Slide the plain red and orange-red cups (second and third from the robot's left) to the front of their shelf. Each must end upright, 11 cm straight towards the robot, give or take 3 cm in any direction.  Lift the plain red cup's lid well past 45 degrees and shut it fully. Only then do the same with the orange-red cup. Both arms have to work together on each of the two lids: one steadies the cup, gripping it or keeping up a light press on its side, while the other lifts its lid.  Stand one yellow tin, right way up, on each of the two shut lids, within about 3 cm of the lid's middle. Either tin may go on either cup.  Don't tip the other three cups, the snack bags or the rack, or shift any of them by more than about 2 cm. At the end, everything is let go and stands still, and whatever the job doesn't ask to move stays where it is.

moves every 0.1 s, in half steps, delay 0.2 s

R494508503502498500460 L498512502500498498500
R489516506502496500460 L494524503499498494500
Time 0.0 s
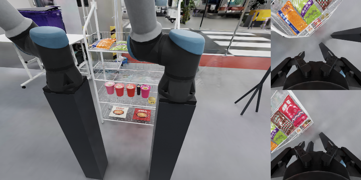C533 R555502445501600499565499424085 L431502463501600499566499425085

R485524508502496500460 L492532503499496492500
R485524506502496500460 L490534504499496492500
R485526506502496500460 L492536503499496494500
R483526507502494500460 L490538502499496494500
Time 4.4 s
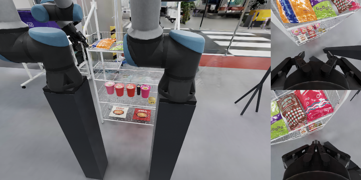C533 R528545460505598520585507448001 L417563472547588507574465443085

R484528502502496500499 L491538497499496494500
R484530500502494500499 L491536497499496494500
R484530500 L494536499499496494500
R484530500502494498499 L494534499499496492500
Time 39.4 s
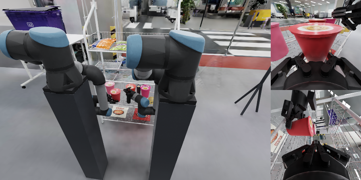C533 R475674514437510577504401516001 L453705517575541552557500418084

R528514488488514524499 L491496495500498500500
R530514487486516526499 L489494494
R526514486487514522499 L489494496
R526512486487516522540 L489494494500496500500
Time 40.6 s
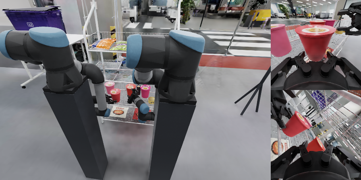C533 R488678510457506590550418530070 L449703513574540554559500419084

R520512485487514522500 L489496494500496500500
R524514484486516524500 L487494494
R520512487487512522500 L489496494
R521510489487514522500 L489496494500496502500
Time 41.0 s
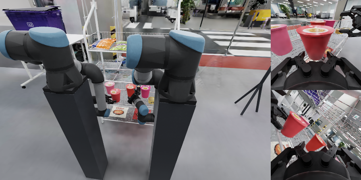C533 R492679508464508593564429531085 L448702512573540555561500420084

R522510486486516524500 L491498491500494502500
R522510488487514522500 L491498491
R523508490489514522500 L493498493500494500500
R525508490486514524500 L492498489500494500500
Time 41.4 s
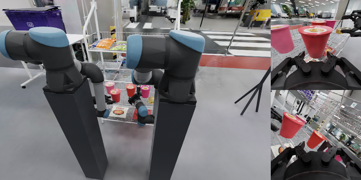C533 R496681506471511595576442529085 L446702510571541557563500422084

R523508490487514522500 L495498491
R521508493487514522500 L494502487498494500500
R525508492488516524500 L494502487498494500500
R523508490488514524500 L494502487498494500500
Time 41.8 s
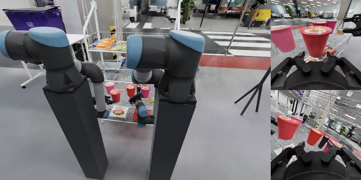C533 R500682505477515596585455527085 L445701509569540560565501424084

R523508490489514522500 L494502487500494500500
R525508492489516522500 L494504485500494500500
R525508492489516522500 L494504485498494500500
R525508494489518520500 L493506483498494500500
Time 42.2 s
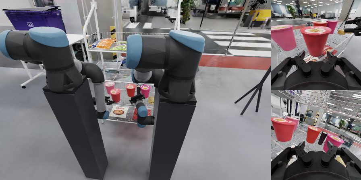C533 R504684503484519597593470522085 L444700508567540562568501427084

R527510492489520520500 L493504483498494500500
R527510494491520520500 L494504485
R527510494493522517500 L494504485498494500500
R527512494493524517500 L494504485498494500500
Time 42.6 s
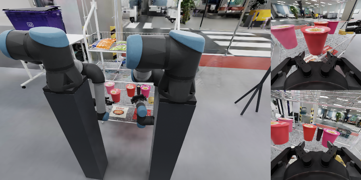C533 R509685502492524597598484512085 L443700506565540565571500429084

R525512492492524515500 L493504483498492500500
R525512494494526513500 L493504483498494500500
R528512496494528511500 L493504481498494500500
R526512496496526511500 L493506483498494500500
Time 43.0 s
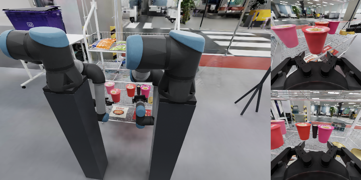C533 R513687501503528596600494498085 L442700505562540567573500432084

R526512498497528509500 L493506481500494500500
R526514498497532507500 L493506481500492500500
R524514496497530505500 L493504483
R522512497498528502500 L493506483498494500500
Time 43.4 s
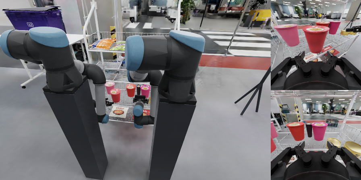C533 R518689500518531593598499481085 L441700503560540570576500435084

R522510499498528502500 L491506483498494500500
R522512497498528502500 L491506483498494500500
R520512497498526502500 L491504483498494500500
R518510499500524500500 L493504483
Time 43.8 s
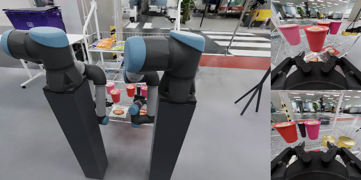C533 R522692500534533588593501463085 L440700501557540572578500438084

R517512495498524500500 L493506483498496500500
R515510494498520500500 L494506485498496502500
R513512494498518500500 L496506488
R512508498500518500500 L496506490
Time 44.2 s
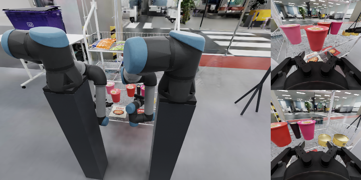C533 R526693500547534581586500450085 L439699500555540573580500440084

R512508498500516500500 L499506494
R511508494498514500500 L499504492
R510508496498512500500 L499504492
R508508497500512502500 L497504494
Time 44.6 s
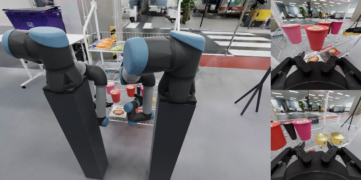C533 R528694500555534576581500441085 L439700499554540574580501441084

R506506499500510502500
R507506495500508500500
R507506495498508500500
R506506497500508500500
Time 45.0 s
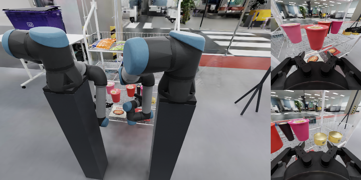C533 R529695500560535572576501435085 L439700498554541574581501441084

R505506495500508500500
R506504497500508500500
R507506495498508500500
R505506495498506500500
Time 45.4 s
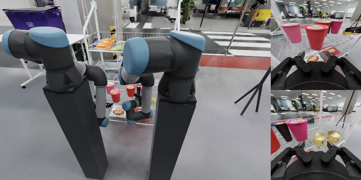C533 R530695500564535569573500432085 L439700498554541574581500441084

R504506497500506500500
R504504497500506500500
R506504497500508500500
R507506495500508500500
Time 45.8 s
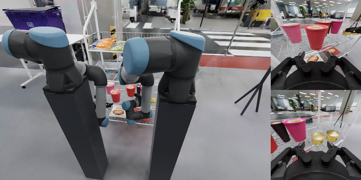C533 R531696500566536566570500429085 L439700498554541574580500441084

R506504499500508500500
R504504499
R501504496
hold
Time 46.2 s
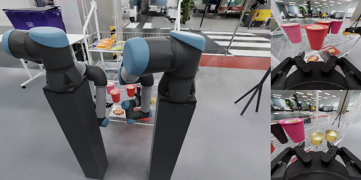C533 R532697500569536563567500426085 L439700498554541574581501441084

R499502496
R501502496
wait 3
R509508505
R516514512
R523520515
R524520514
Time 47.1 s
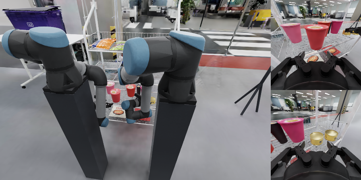C533 R533697500570536562567500425085 L439700498554541574581501441084

R518516509
R518512511
R516510512
R520510513
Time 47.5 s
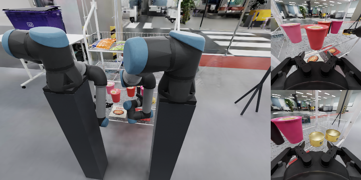C533 R536700503570536562567500426085 L439700498554541574581501441084

R518510511
R518510509
R516510510
R513508508
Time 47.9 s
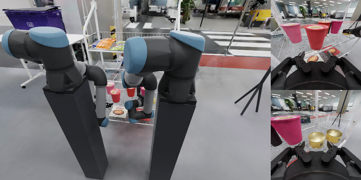C533 R539701505570536562567500426085 L439700498554541574581501441084

R511506508
R511506506
R511506506
R511506506
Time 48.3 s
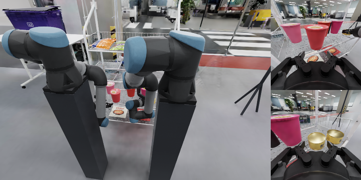C533 R541702506570536562567500426085 L439700498554541574581501441084

R511504506
R511504504
R509504503
R509504503
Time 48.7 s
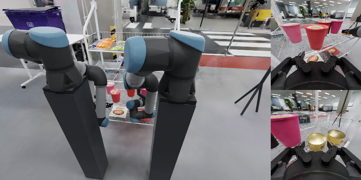C533 R542703508570536562567500426085 L439700498554541574581501441084

R507504503
R509504503
R507504503
R507504503
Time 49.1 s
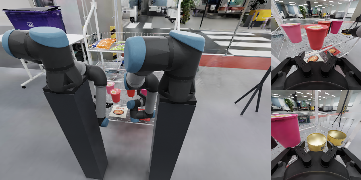C533 R543703508570536562567500426085 L439700498554541574581501441084

R507504503
R507504503
R509504503
R507504503
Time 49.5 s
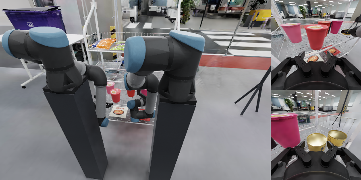C533 R544704509570536562567500426085 L439700498554541574581501441084

R509504503
R507504503
R507502503
R504502501
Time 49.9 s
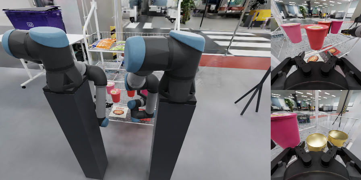C533 R544704510570536562567500426085 L439700498554541574581501441084

R504502499
hold
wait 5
R500500500500500500460
R500500500500500500460
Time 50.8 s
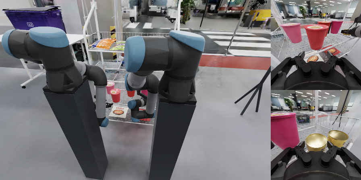C533 R545704510570536562567500425085 L439700498554541574581501441084

R500500500500500500460
R500500500500500500460
R500500500500500500460
R500500500500500500460
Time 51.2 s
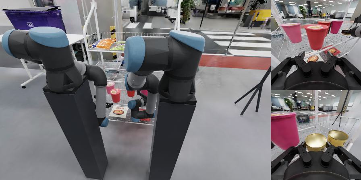C533 R545704510570536562567500425071 L439700498554541574581501441084

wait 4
R494490499
R486482498500498500490
R479472497
R476470502502496502490
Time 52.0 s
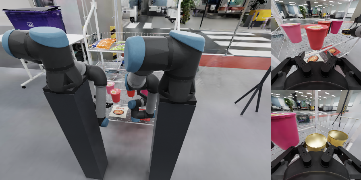C533 R545704509570536562567499425071 L439700498554541574581500441084

R476466504502496502490
R474466504502494500490
R481470505
R475476508502492500490
